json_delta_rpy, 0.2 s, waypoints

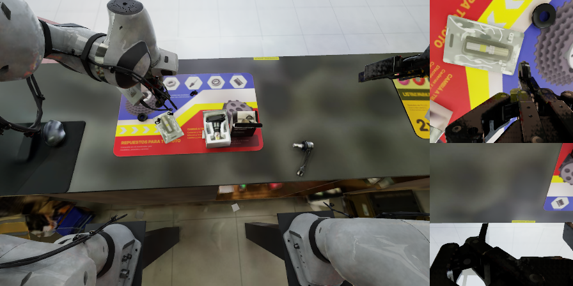R 348 -385 378, 46 -1 -89, -1 100 -2, 88. L 495 177 113, 4 6 -100, 75 66 7, 7. Camera 77 5 711, 36 -4 -93, -5 -100 2

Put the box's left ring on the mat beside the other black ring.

{"left": {"position": {"x": 9.5, "y": 14.0, "z": -24.9}, "rotation": {"roll": -1.6, "pitch": 0.5, "yaw": -9.5}, "grip": 0.00}}
